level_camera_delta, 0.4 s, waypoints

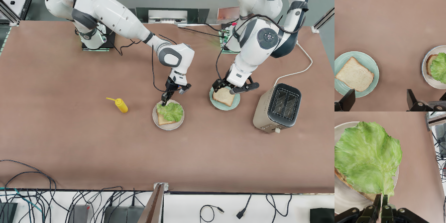R -20 942 353, -37 71 -60, -42 -70 -58, 5. L 282 772 370, -9 100 -3, -95 -9 -28, 81. Camera 1045, 0 95 31, 100 0 0

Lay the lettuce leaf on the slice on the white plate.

R496529500506505501496 L500500500501500500501
